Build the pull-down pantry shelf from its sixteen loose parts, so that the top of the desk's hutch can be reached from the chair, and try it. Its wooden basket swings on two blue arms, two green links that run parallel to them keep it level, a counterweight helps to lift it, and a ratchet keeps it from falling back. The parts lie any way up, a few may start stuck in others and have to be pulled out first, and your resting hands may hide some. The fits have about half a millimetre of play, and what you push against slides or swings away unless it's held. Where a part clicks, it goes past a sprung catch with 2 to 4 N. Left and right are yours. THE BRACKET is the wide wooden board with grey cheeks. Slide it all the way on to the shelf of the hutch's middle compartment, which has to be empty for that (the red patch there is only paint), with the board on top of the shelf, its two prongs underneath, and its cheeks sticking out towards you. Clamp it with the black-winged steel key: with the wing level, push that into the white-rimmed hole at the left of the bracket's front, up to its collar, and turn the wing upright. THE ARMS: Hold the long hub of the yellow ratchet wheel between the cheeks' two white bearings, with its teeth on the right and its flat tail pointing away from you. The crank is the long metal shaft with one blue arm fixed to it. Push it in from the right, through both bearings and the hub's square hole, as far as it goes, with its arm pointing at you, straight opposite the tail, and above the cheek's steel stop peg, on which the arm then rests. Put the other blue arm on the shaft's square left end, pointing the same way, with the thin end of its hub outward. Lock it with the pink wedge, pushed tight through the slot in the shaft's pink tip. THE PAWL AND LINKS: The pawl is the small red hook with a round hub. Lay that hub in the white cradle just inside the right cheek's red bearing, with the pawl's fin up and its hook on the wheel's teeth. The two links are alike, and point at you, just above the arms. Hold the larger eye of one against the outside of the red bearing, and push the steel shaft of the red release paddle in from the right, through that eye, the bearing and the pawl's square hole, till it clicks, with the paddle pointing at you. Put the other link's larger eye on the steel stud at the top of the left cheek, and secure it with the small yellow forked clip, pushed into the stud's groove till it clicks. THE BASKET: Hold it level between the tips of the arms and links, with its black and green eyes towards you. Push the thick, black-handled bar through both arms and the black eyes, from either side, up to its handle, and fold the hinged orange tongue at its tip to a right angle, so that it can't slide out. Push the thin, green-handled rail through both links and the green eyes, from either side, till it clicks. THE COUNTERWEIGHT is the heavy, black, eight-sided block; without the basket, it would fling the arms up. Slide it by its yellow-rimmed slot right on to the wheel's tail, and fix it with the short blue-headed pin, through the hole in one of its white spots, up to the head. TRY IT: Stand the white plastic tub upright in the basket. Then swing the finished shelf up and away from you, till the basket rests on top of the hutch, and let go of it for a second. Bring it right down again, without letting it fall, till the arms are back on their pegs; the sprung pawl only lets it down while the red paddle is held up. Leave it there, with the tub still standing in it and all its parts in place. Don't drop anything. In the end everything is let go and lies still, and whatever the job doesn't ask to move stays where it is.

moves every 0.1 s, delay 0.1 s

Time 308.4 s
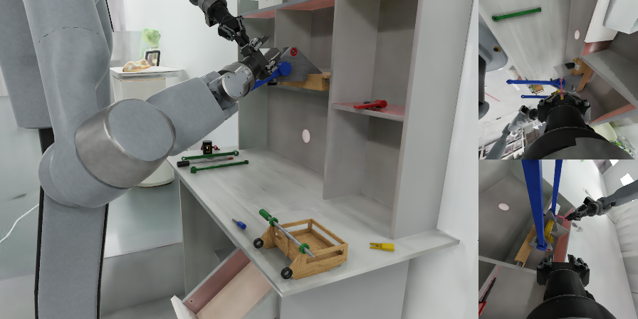C516 R525496499546463581440420497045e463530351 L511498539556564447583460538009e384413571

L502505501
L502505501
L503506501
L502506501
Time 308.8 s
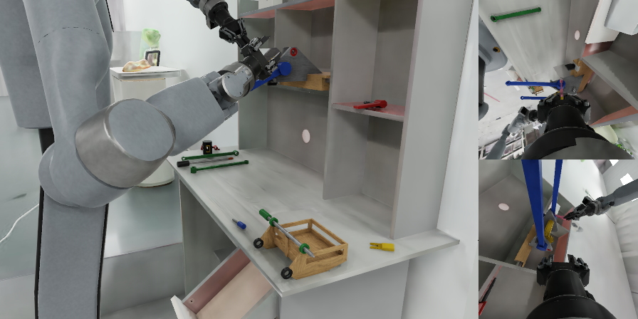C516 R525496499546463581440420497045e463530351 L512501539556564447583460538009e386414572

L502505501e501507505
L503506501e502508506
L502505501
L502506502
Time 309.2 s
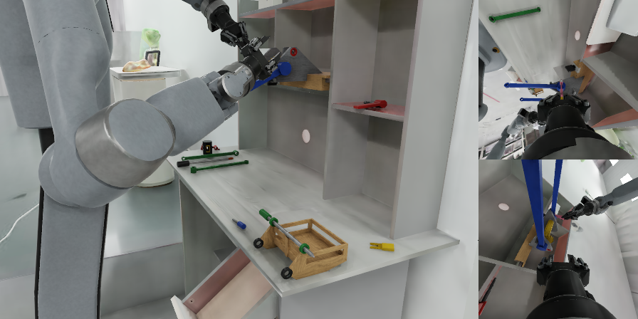C516 R525496499546463581440420497045e463530351 L513502540556564447583459538009e387416573

L503507502
L502506502
L502505501
L503506501
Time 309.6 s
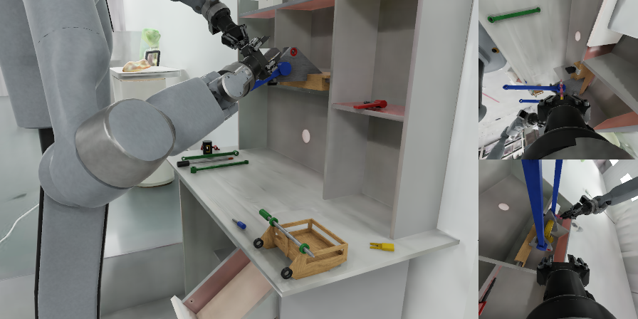C516 R525496499546463581440420497045e463530351 L514505540556564447583460538009e388417574

L502505501e501507504
L502504501e500508505
L502504502
L502504502
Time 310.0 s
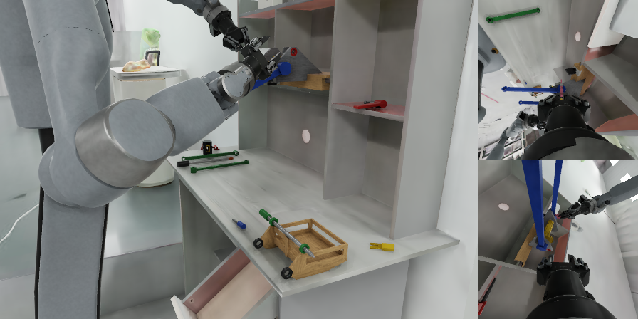C516 R525496499546463581440420497045e463530351 L514507540555564447583460538009e389419575

L502504501
L501503501
L501502501
L500500500
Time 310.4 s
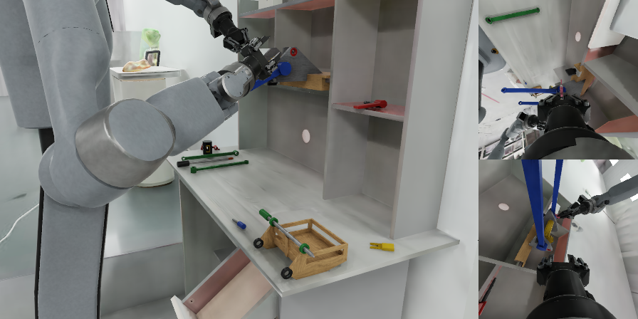C516 R525496499546463581440420497045e463530351 L515507541555564447583459538009e389419575

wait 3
L500500500500500500514
L500500500500500500510
L500500500500500500508
hold
hold
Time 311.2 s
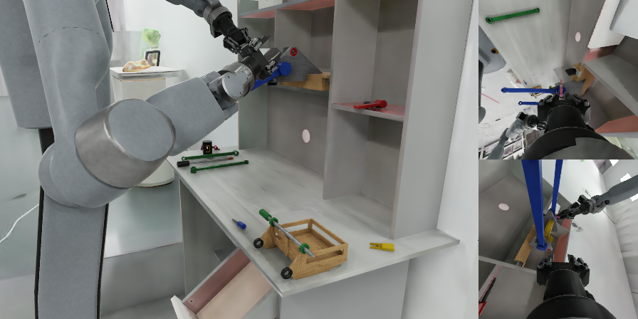C516 R525496499546463581440420497045e463530351 L515507541555564447583459538018e388419575

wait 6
L493492507
L486484514
L485483518
L485487518499498500500
L486504521497493500500
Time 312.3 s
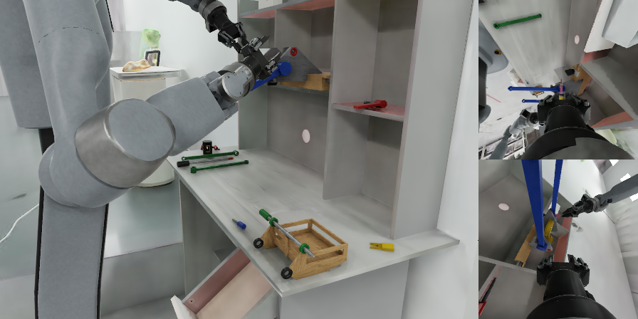C516 R525496499546463581440420497045e463530351 L509502546555564447583460538018e382420575

L487518523496490500500
L489518513497493501500
L492517511497493500500
L492522515497491500500
